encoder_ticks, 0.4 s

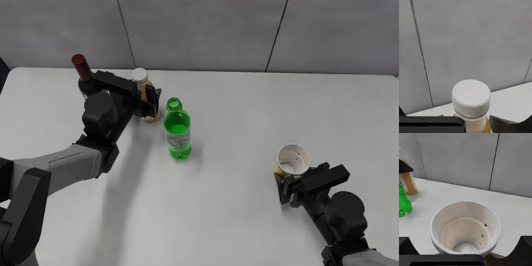R joints 13 84 11 59 -9 -3, 331 -207 59, 90 37 -23, 38 -92 1, 52. L joints -15 115 60 49 5 1, 537 151 111, 94 -34 -10, -34 -94 0, 74. Camera 50 -7 796, 46 2 -89, 3 -100 -1
2194,3000,2171,2722,1944,2018,52,1875,3358,2732,2611,2101,2055,74

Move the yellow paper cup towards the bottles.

2399,3070,2217,2746,2027,2042,51,1885,3234,2537,2672,2095,2053,74
